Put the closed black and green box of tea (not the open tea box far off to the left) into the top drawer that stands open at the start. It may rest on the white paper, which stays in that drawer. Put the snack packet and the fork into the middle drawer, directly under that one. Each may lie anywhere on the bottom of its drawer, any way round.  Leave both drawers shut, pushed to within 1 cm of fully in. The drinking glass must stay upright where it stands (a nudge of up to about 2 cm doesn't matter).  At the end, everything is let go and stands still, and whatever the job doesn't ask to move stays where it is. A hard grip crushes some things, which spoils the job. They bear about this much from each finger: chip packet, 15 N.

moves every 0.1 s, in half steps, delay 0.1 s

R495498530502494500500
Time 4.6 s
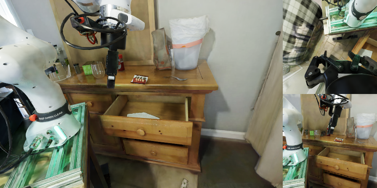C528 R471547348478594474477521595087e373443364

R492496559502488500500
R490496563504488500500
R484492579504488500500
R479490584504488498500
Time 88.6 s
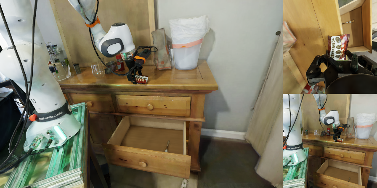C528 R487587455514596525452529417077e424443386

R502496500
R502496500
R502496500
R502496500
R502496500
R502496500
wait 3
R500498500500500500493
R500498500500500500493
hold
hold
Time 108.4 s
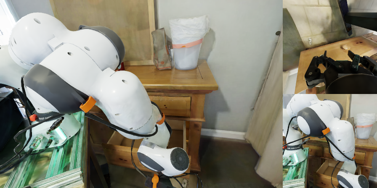C528 R502683365477584549411461525087e468522322

R533552556515504495500
R528530557511502495500
R523516551508500497500
R520512542504500496500
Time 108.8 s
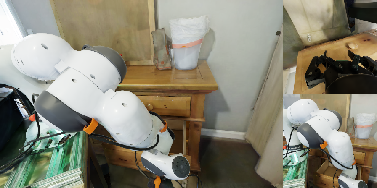C528 R505688373479581555411460524087e467531322

R516510538
R514512542502500498500
R515512546502500498500
R520514564504502496500
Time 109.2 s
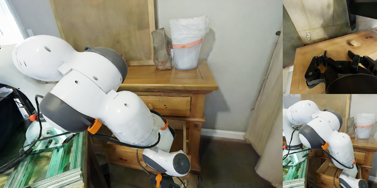C528 R507688376479580556411461524087e468533323

R524514583506502497500
R530514602508504497500
R533514616508506497500
R527514593504504496500e523526551
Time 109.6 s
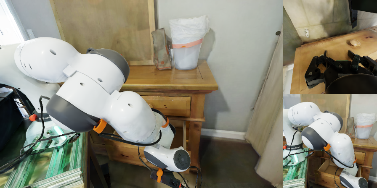C528 R509688384480579558411460523087e469534325

R529514595504504496500e525526553
R529514595504504496500
R529514593505504494500
R530514602507504495500
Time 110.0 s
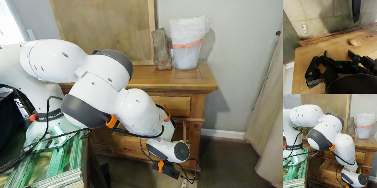C528 R512688396481577561411460523087e472537331

R531514608507506495500
R530514602507506495500
R532514606507506495500e517534566
R533514610506506497500e517534570
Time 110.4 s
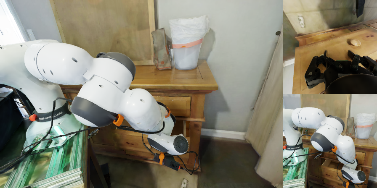C528 R515688409483575564411460523087e473540336

R532514602507504495500
R532514606507502495500
R533516608507504493500
R530516600507506495500
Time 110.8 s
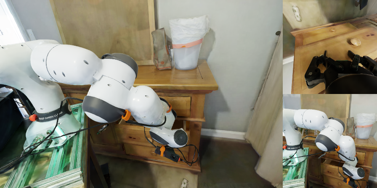C528 R519687422484573566411460523087e475543344

R530516598505506494500e508534575
R529516591504506496500e508530577
R526518583503504494500
R520518562503502494500
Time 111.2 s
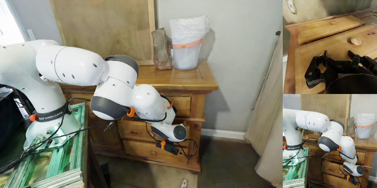C528 R522687434486571569412459524087e476546351

R517518552503502494500
R514518544503502494500e499520546
R511518533e502514544
R511516533
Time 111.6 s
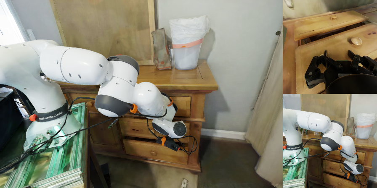C528 R524687442487569571412459524087e477548357

R509516531
R507516529498498496500
R505518527
R505518527500500498500
